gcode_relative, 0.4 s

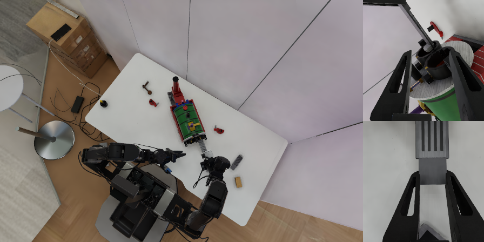R 348 -215 79, 45 52 -73, 78 -62 4, 25. L 283 -87 103, 62 -66 -42, 11 61 -79, 39. Camera 165 -159 1323, 22 14 -97, 53 -85 0

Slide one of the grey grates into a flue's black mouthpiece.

T1 G91 G1 X4.2 Y5.0 Z-1.4 A0.0 B-0.6 C-0.1 S0.4
T2 G91 G1 X0.0 Y0.0 Z0.0 A0.0 B0.0 C0.0 S39.9
